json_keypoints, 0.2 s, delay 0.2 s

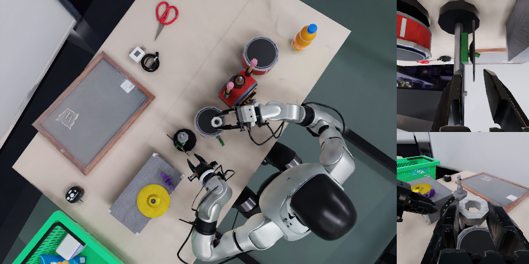R 316 25 208, 51 86 -10, 86 -51 0, 32. L 283 157 128, 75 0 -66, -2 100 -1, 23. Camera 257 149 1194, 7 -6 -100, -66 -75 0
{"right": {"points": [255.2, -77.9, 219.0, 294.0, 38.0, 207.6, 338.5, 11.6, 207.5]}, "left": {"points": [192.7, 156.9, 207.4, 282.5, 178.7, 127.9, 283.3, 135.8, 128.5]}}

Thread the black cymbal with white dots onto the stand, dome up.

{"right": {"points": [255.3, -77.9, 219.1, 307.6, 29.9, 207.7, 324.8, 19.7, 207.6]}, "left": {"points": [196.0, 159.2, 209.6, 286.9, 183.0, 131.9, 288.2, 139.1, 132.3]}}
